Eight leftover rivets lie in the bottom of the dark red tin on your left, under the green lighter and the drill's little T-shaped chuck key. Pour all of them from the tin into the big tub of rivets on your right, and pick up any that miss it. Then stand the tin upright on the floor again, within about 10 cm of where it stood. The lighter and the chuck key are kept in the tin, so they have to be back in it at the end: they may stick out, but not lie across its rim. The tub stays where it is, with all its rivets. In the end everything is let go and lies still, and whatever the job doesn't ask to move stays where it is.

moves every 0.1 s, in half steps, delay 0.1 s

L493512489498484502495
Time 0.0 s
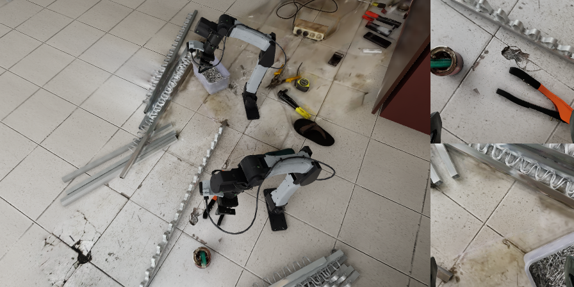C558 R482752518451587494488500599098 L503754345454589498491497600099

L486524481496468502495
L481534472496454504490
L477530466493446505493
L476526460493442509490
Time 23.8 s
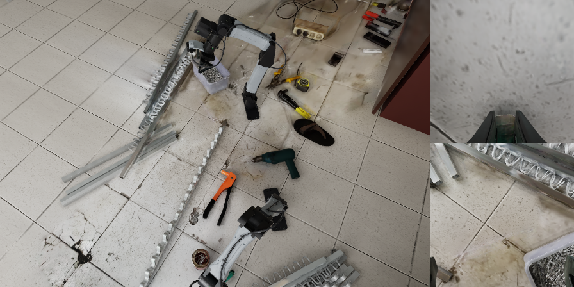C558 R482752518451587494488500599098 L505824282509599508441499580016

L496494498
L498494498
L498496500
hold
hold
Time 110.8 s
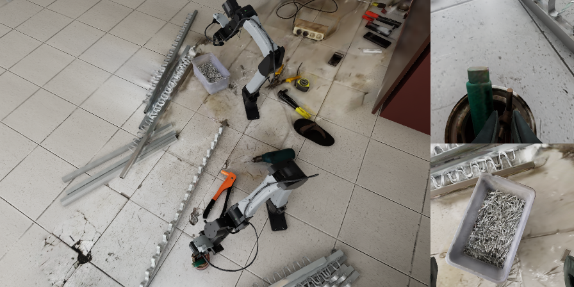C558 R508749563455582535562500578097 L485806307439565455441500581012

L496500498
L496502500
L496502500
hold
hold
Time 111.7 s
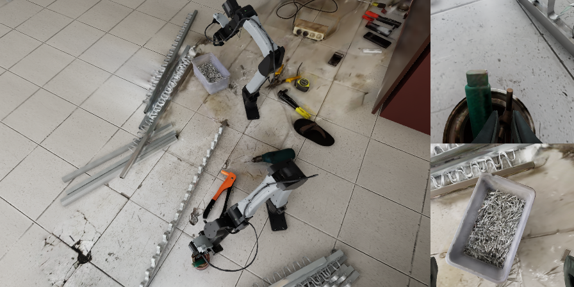C558 R508749563455582535562500578097 L484806307438564455441500581012

L500500500500500500517
L500500500500500500512
hold
hold
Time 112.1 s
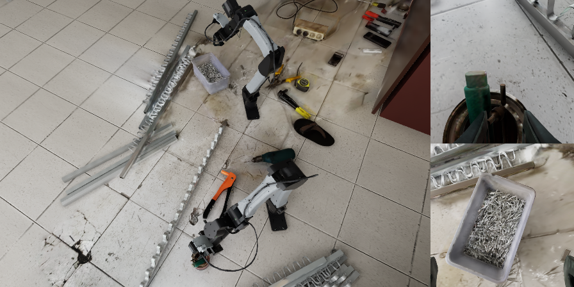C558 R508749563455582535562500578097 L484806307438564455441500581028

hold
L508478505
L511454511
L512432519
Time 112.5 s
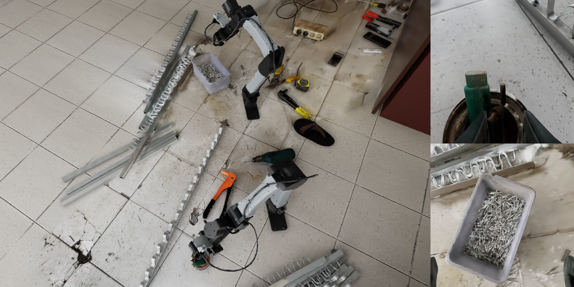C558 R508749563455582535562500578097 L484806307438564455441500581028

L506410525
L497408530
L495418536
L496432542
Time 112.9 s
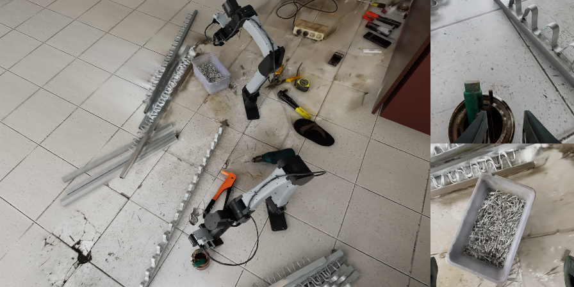C558 R508749563455582535562500578097 L484794311436562455442499582028

L498436542503496494500
L498432540500494496500
L498428540500494496500
L498426540500492498500
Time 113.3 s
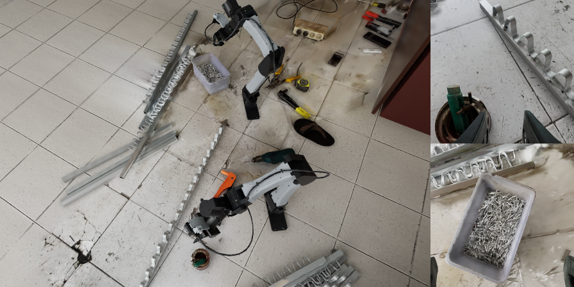C558 R508749563455582535562500578097 L480785319436563457443500582028

L500426538500492498500
L508448521500492498500
L516468505498492496500
L518484496498494496500
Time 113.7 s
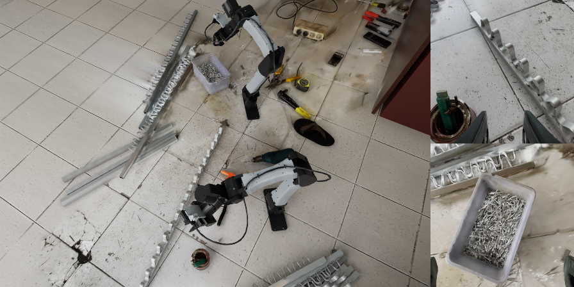C558 R508749563455582535562500578097 L478777326436564457443499582028

L517484494498494498500
L513480493
L511478495
L506478497
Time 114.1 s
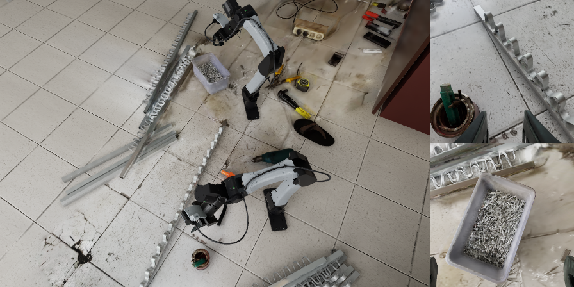C558 R508749563455582535562500578097 L479777326438565456442501581028

L502480498
L500490498
hold
hold
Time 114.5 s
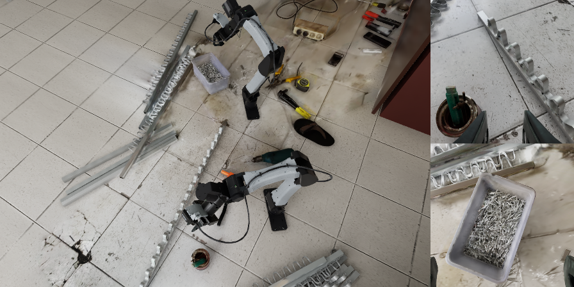C558 R508749563455582535562500578097 L480774326438564454441500581028

hold
hold
hold
hold
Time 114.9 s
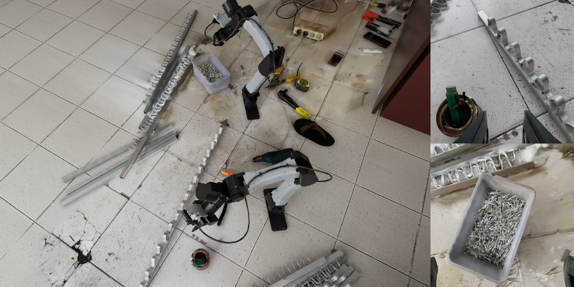C558 R508749563455582535562500578097 L480775326438564454441501581028

hold
hold
hold
hold
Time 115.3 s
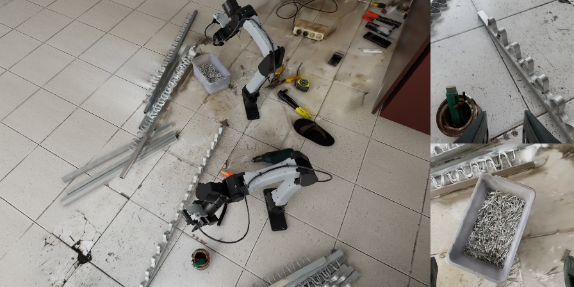C558 R508749563455582535562500578097 L480775326438564454441501581028

hold
hold
hold
hold
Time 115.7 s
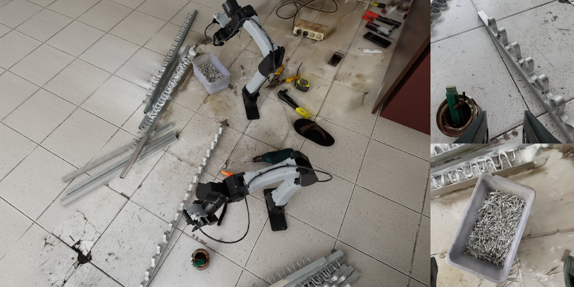C558 R508749563455582535562500578097 L480775326438564454441501581028

done
